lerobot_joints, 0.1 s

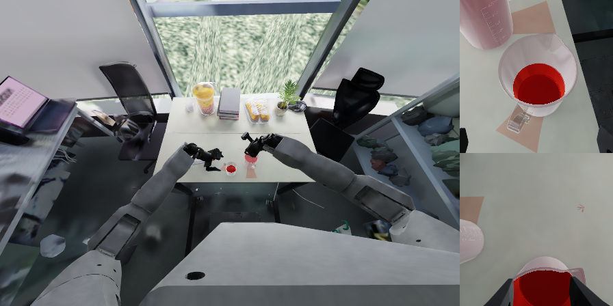R joints -31 -40 61 97 -42 -54 9, 523 -55 159, 23 40 -89, 80 -59 -7, 39. L joints 8 36 -31 -91 -7 2 70, 449 114 129, -9 -72 -69, -99 16 -3, 89. Torso joints -100. Base. Camera 160 62 874, 44 -1 -90, 0 -100 1
{"right_j1.pos": -31.1, "right_j2.pos": -40.5, "right_j3.pos": 61.4, "right_j4.pos": 97.4, "right_j5.pos": -42.4, "right_j6.pos": -53.8, "right_j7.pos": 8.6, "right_grip.pos": 43, "left_j1.pos": 7.8, "left_j2.pos": 36.2, "left_j3.pos": -31.3, "left_j4.pos": -90.5, "left_j5.pos": -7.0, "left_j6.pos": 2.1, "left_j7.pos": 69.6, "left_grip.pos": 99, "t1.pos": -100.0, "forward.pos": 0.0, "left.pos": 0.0, "turn_left.pos": 0.0}

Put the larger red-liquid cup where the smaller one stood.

{"right_j1.pos": -37.4, "right_j2.pos": -42.8, "right_j3.pos": 69.1, "right_j4.pos": 97.4, "right_j5.pos": -57.0, "right_j6.pos": -53.8, "right_j7.pos": -3.6, "right_grip.pos": 45, "left_j1.pos": 8.8, "left_j2.pos": 35.0, "left_j3.pos": -32.5, "left_j4.pos": -90.1, "left_j5.pos": -7.7, "left_j6.pos": 3.3, "left_j7.pos": 70.3, "left_grip.pos": 100, "t1.pos": -100.0, "forward.pos": 0.0, "left.pos": 0.0, "turn_left.pos": 0.0}
